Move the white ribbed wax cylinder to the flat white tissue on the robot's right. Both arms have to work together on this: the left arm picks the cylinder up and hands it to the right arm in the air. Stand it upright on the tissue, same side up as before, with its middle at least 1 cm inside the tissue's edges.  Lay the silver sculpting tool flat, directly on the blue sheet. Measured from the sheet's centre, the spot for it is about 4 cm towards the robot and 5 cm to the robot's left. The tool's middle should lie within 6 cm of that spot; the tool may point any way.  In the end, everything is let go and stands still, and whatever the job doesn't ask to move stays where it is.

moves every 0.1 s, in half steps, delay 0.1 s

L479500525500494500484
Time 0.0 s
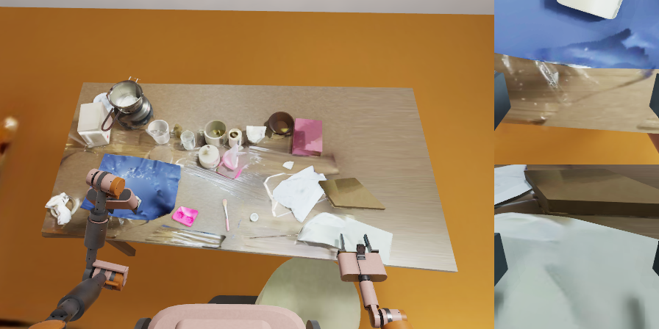C563 R598806325503538592600498498079e606779174 L389804349498600499600502498078e380783290

L460500551501488499484
L438500579501480499500
L421502598501476499500
L418500601501474499500
L419500597501474499500
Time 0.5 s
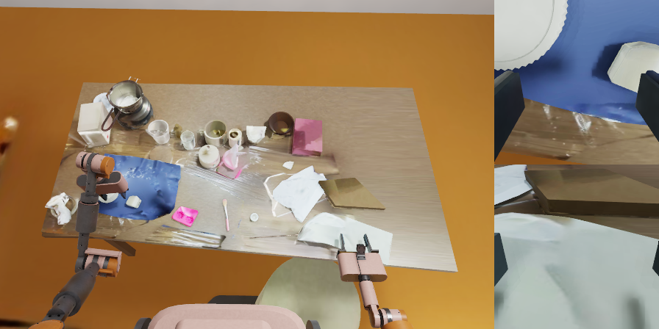C563 R598806325503538592600498498079e606779174 L376805366499600498599501512062e375775298

L433498582501480499500
L442498567500484500500
L459498549501488499500
L471498536501490499500
L485498519
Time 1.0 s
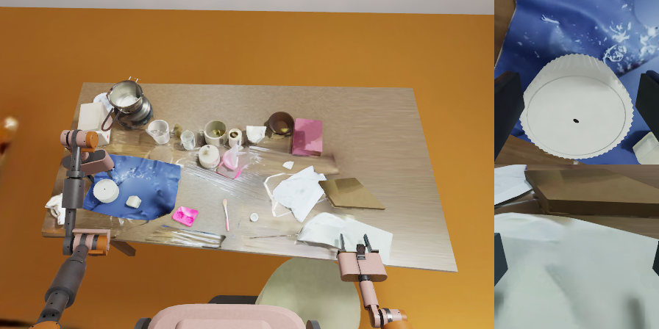C563 R598806325503538592600498498079e606779174 L362806384500600499596501527062e370762309

L494496506
hold
hold
L499526504
L500552506
L503556494
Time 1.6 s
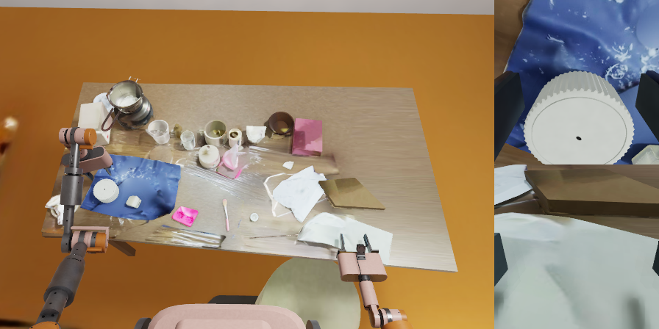C563 R598806325503538592600498498079e606779174 L360808386500600500596500529062e369761309

L505556477500498500500
L507534460500492500500
L511508450501490499500
L514502439501484499500
L515502435500478500500
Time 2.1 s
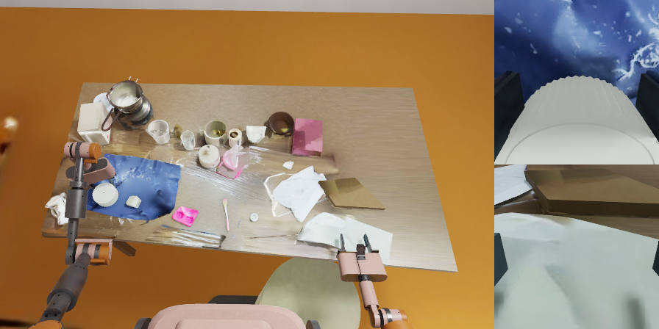C563 R598806325503538592600498498079e606779174 L361816378499600500594501535062e370771301

L519500433500474500500
L522502433501472499500
L529502437501470499500
L535502437501468499500
L541500442501468499500
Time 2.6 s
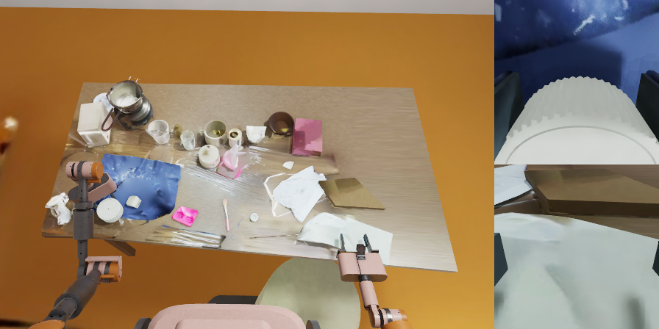C563 R598806325503538592600498498079e606779174 L365817362499600500582501557062e376782291

L542500444500468497500
L550502448500470497500
L557502449500472500500
L565502454500476500500
L570502458501478499500e539520465
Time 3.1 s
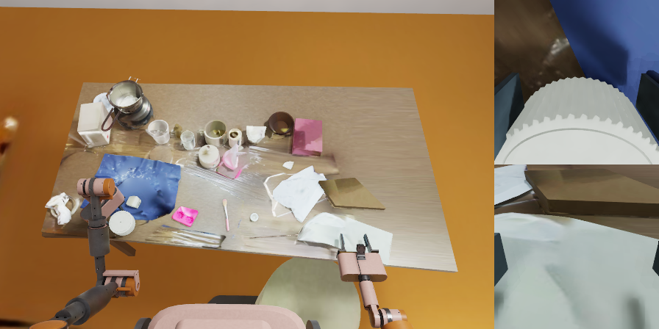C563 R598806325503538592600498498079e606779174 L377817347499600500561501579062e390789282

L573500461501482499500e529518467
L574500465501488499500
L576500470500492500500
L578500472500494500500
L579500475501496499500e516508480
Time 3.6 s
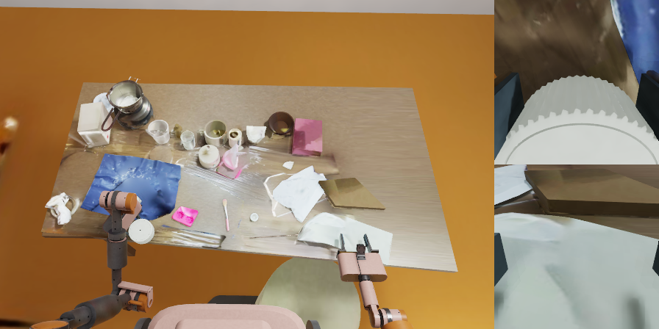C563 R598806325503538592600498498079e606779174 L397817337499600500547501588063e402794274

L580500477500496497500e502508483
L576500478
L569500480
L553500484e497504494
L539500490e477504501
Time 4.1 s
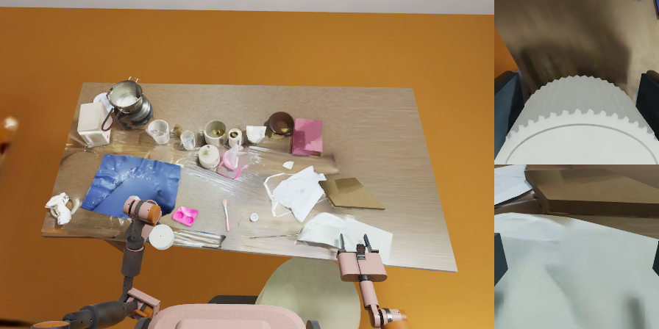C563 R598806325503538592600498498079e606779174 L414817332499600500545500589063e408795269

L518500495
L504500498
hold
hold
L489488506503506489516
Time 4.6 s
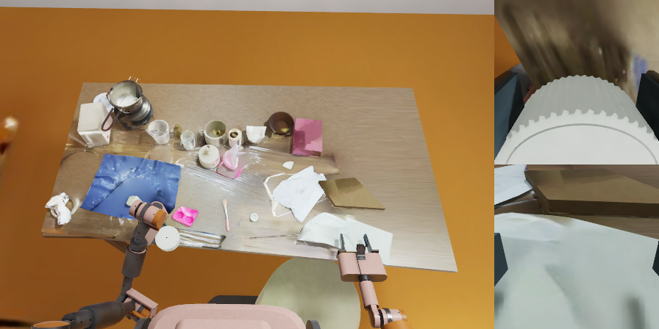C563 R598806325503538592600498498079e606779174 L420817331500600500545500589063e406795270

L479478510504510476516
L466470512509510462500e446502501
L458466510513510452500e436504492
L455470501518508449500
L457476493521502448500
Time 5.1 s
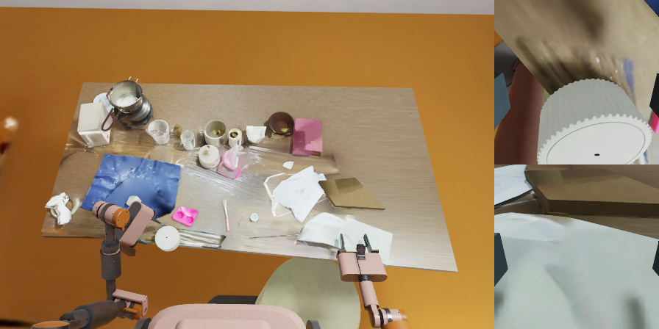C563 R598806325503538592600498498079e606779174 L413812332531595505551479583078e397796267

L463484481527500451500
L468490473530498454500e479520411
L476498464533496457500e490520391
L481506460536496459500
L492510456540494461500e521508371
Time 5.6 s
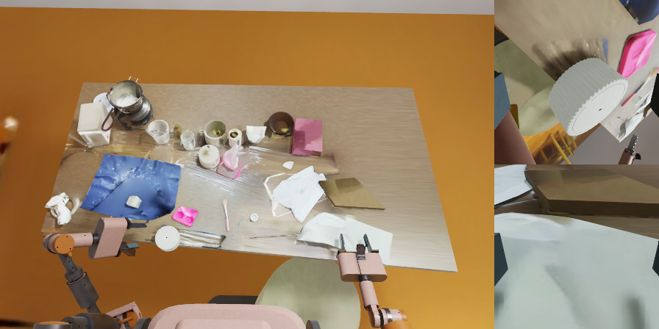C563 R598806325503538592600498498079e606779174 L406808326567569527536437569078e394800248

L502514455543494463500e522500364
L511520450544496468500
L518522451547496470500
L523522458545496473500
L529522464545498476500e514482425
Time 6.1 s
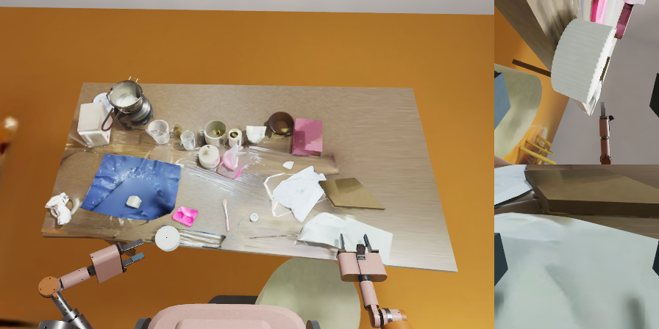C563 R598806325503538592600498498079e606779174 L408811316581532549515408536078e403800222

L529518472538500483500e491486437
L529516475529502486500
L518514484522502491500
L514510491514502494500e477496475
L508504497507500496500e474496475
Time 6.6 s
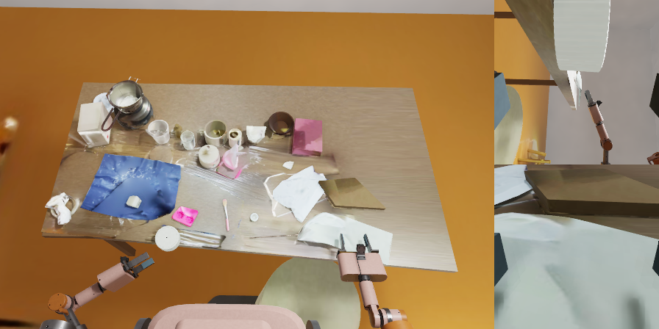C563 R598806325503538592600498498079e606779174 L415816309584502554501400502078e406797210

L503502497
hold
hold
hold
L520500514
L543500527
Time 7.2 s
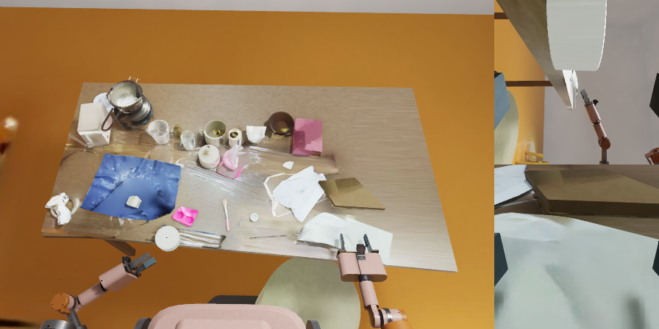C563 R598806325503538592600498498079e606779174 L416816309584499554499400500078e403796208

L555498532e500498492
L555496532e487498485
L547496526
L537498519
L520498511e486500492
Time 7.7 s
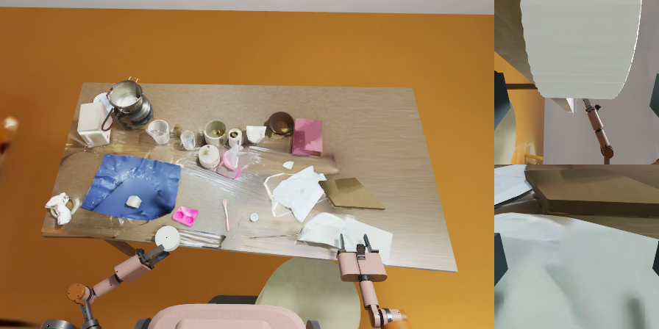C563 R598806325503538592600498498079e606779174 L428816316584499554500400500078e404796207

L507498504e478498488
hold
hold
hold
hold
L500502500499500501460
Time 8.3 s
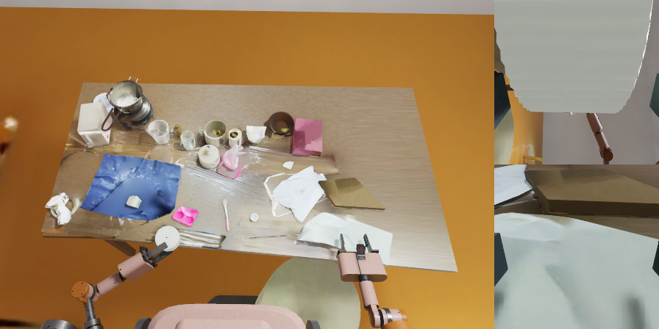C563 R598806325503538592600498498079e606779174 L431815318584499554499400500078e403796207

L500500500499500501460
L500500500500500500460
L500500500500500500460
L500500500500500500461
L500500500500500500461
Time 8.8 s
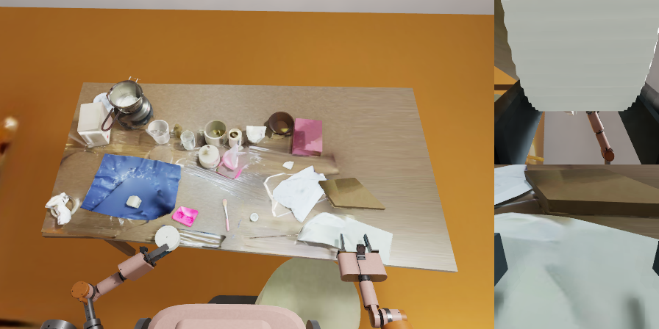C563 R598806325503538592600498498079e607779175 L431816318584500554500400500040e403796206

R479488516502494510500 L499472501
R458476529505488521500 L499444504
R427464539506480531500 L512418522e466498487
R404456544504474540500 L524404536e456502497
R389458533497470544500 L569428526
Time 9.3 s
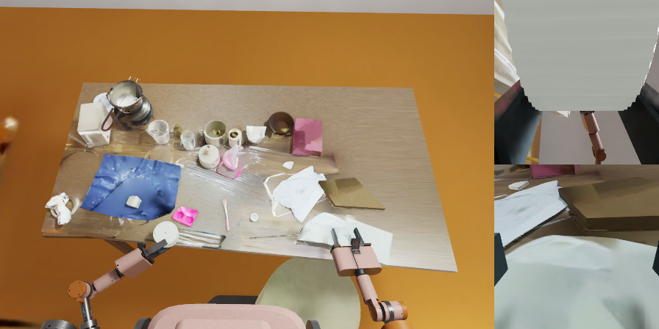C563 R589802330490536593599512506079e614781180 L431807320584501555499400503040e401796204

R380462522494466544500 L605456520
R376468509488466544500 L621468515e539496493
R378474500484466546500e543512582 L625472511e529494489
R380478493480468544500 L626478506
R381484489476470546500 L625478508
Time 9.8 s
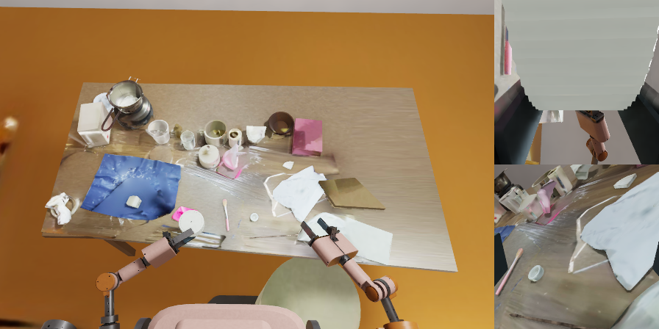C563 R555792334447529580576557530079e632784202 L458795326584502554501400501040e407796205

R384486486474470545500 L612478510e531496505
R389490483470470546500 L601480510e500504506
R396494484467474546500 L582486503
R398494486464476546500 L567488502
R411494487466478545500 L547490506e485508510
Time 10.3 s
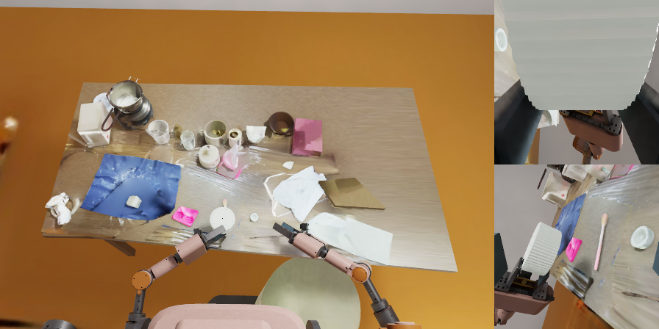C563 R529790331421520558541587527079e630790218 L482792328584502554501400501040e415794205

R423496491467482541500 L534492502e472512512
R439498495471486533500 L518496498
R452498498477490528500 L506498500
R467498499484494520500 Le454512511
R476500499489496514500 Le438516516
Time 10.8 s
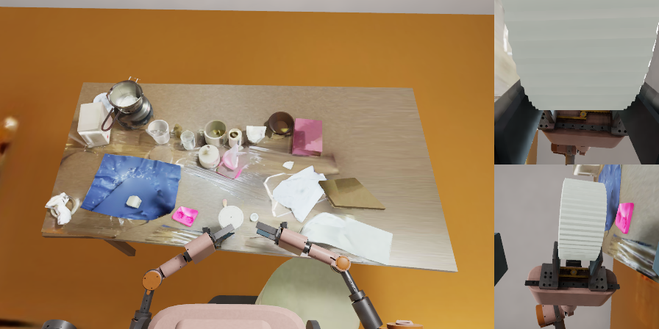C563 R510789329409503541505600503079e615797225 L490790329584501554500400502040e412796207

R489500500495498509500
hold
hold
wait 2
R475502509
R448506520
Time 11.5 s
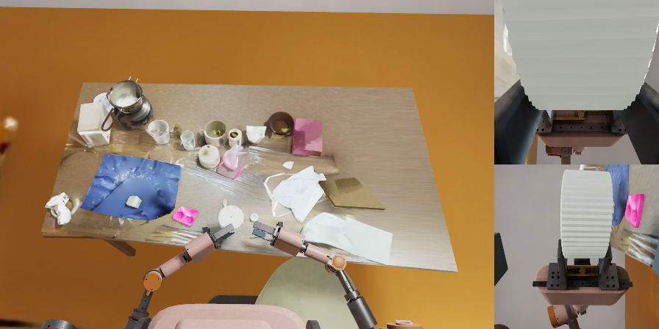C563 R507789329408500540499600499079e611799226 L490790328584501554500400501040e405798209

R436504524
R434504526
R450502521
R462502514
R479500508
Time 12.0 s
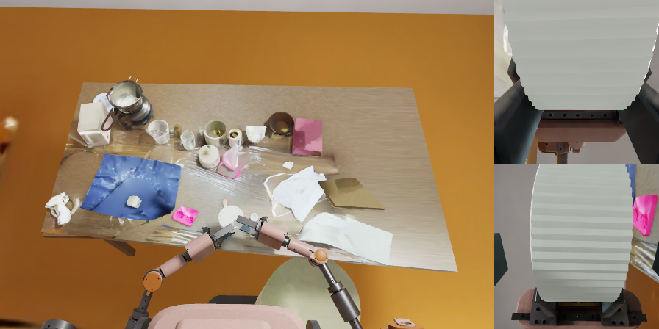C563 R493790334408499540499600500079e602801233 L490790328584501554500400501040e405798209

R493500502
hold
hold
hold
R500500500500500497460
R500500500500500497460
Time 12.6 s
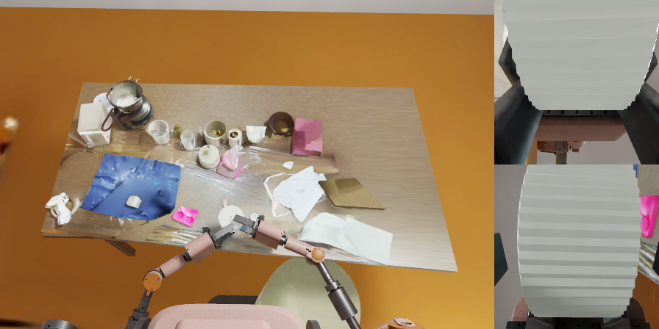C563 R491790335408499539499600500079e600801234 L490790328584501554500400501040e405798209

R500498500500500500460
R500500500500500500460
R500500500500500500461
R500500500500500500461
hold
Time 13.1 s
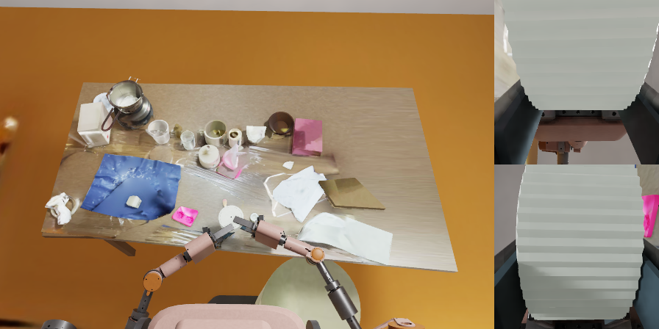C563 R491790335408500539500600499040e600801235 L490790328584501554501400501040e405798209

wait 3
L500500500500500500539
L500500500500500500539
L500500500501500501531
L500500500501500501506
L499500499
L499502499
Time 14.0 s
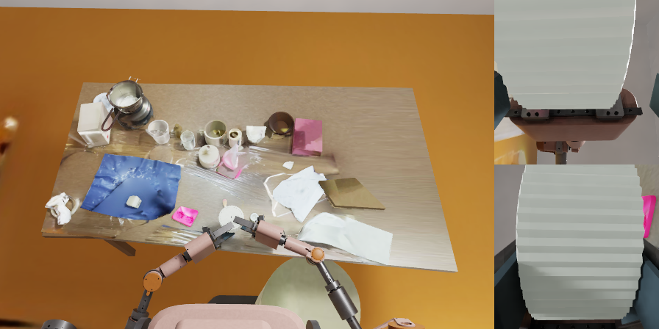C563 R491791335408501540500600499040e601801235 L490789329584501554500400501078e405798209

hold
R522500515497506497490
R542500529493514493490
R561502541488524489490 L510506498506510508500e443516540
R572502546487528488490 L518510498513518518500e417522570
R573500548488528486490 L527516498523528530500
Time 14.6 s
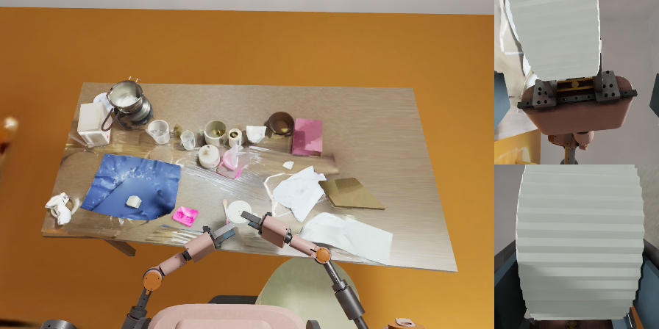C563 R500792341414509550504599490040e606800235 L491789328586502550504400497078e400799215

R571500545490528485490 L534520499528534537500
R576500547488530483490 L537520502531538540500
R581500552485532483490 L537520502532538542500e449496641
R589500557484534482490 L537520502532538542500e457486644
R596500561481538482490 L535522500532540542500
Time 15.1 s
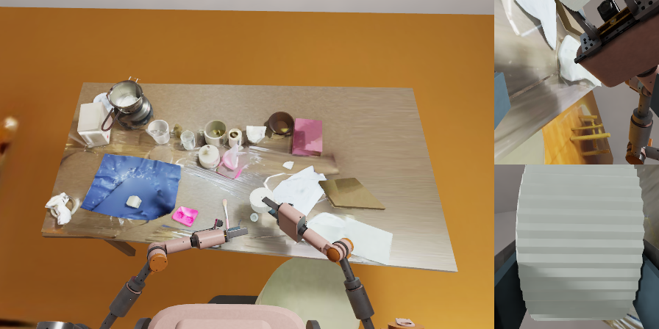C563 R520793354433529568513595473040e606800235 L500795328594523524531411466078e386801244

R602498564481540482490 L535518503532540542500
R601496565481540482490 L537518505532538542500
R592498560481540482490 L538518503532538542500
R584500554481540482490e434494561 L537520502531540543500
R566508543485532486490 L538518503532540542500
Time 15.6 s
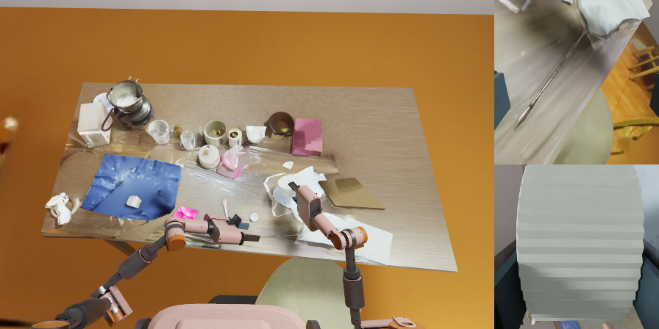C563 R545795369467553578514585449040e592801244 L509801327583555502541441431078e388792278

R552516535488524489490 L537518505531538540500
R530532520490516493490 L537518502531538540500
R513542510493512496490 L538516503532538542500
R503538503496508496490 L535514503529536539500e596446544
R500530500497506497490 L533512503528534535500e595456524
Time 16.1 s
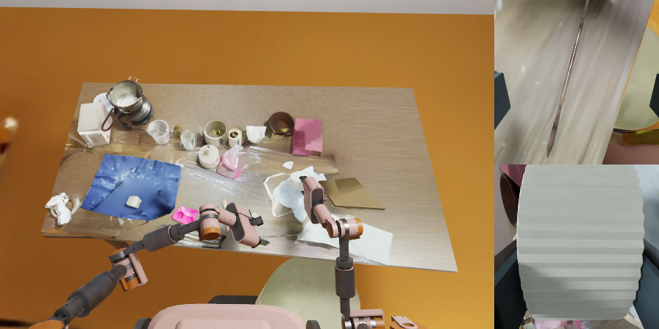C563 R555801376486561578510579440040e584800251 L517807329556583497526479406078e404776301

R499524499 L530510501521526528500
R500518500 L524508501516520524500
R500510500e517502497 L517506502512514517500
Re517500502 L511504500509510511500e537492493
L506502500506506506500e522502488
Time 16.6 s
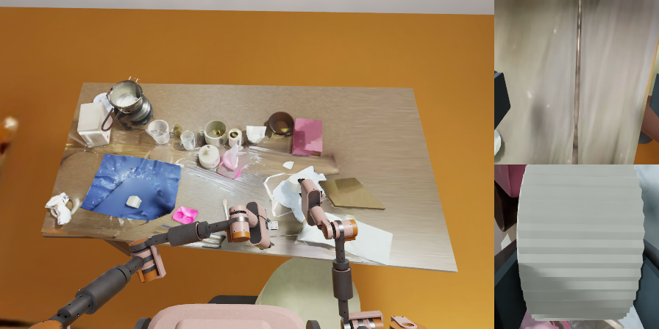C563 R554806375488563577509578438040e583800249 L523809329537593502509499400078e420766306

L504500498
hold
hold
R501500501500500500539 L501498499500500500460
R501500501500500500539 L500500500500500500460
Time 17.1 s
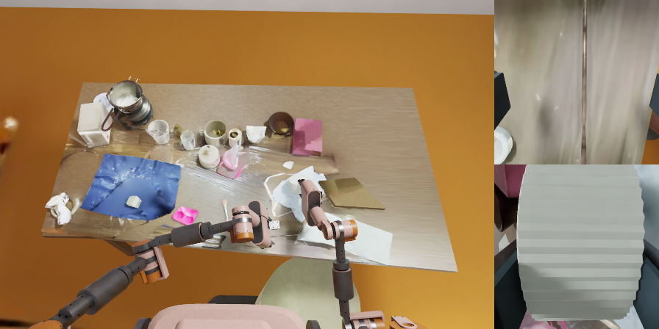C563 R554807375488563577509578438044e584800249 L524809330535593504507501400068e422766305

R500500500501500499530 L500500500500500500470
R500500500500500500506 L500500500500500500490
hold
hold
hold
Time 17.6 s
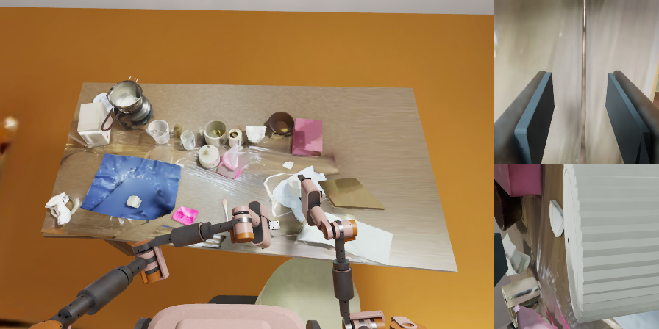C563 R554806375487562577509578439078e585800248 L524809330535593504507501400028e422766305

hold
R503508489
R504512479
R504512473
R503514470
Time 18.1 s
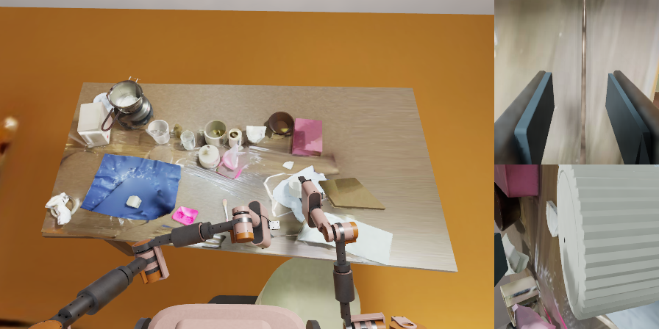C563 R555807373488562577509578439078e585801246 L524809329535593504507501400028e422766305

R506508467
R506502464
R506484462
R506470459
R507452460
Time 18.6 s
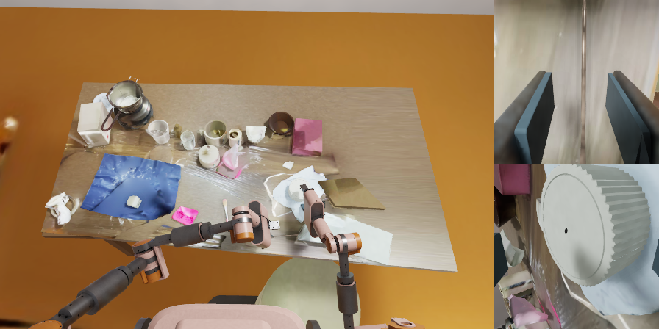C563 R556806364487562578509579439078e587802239 L524809329535593504507501400028e422766305

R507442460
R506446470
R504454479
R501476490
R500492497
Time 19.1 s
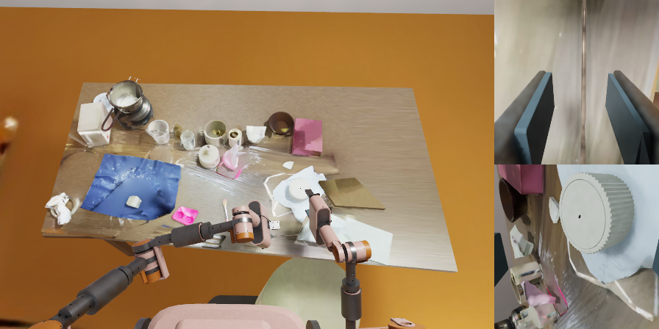C563 R558794355488562577509578439078e587802238 L524809329535593504507501400028e422766305

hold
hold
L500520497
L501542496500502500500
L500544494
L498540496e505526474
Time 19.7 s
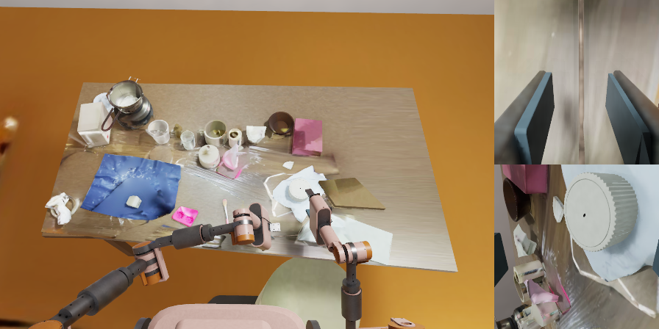C563 R558794355488562578509579439078e587802239 L524813329536593503506501400028e422768304

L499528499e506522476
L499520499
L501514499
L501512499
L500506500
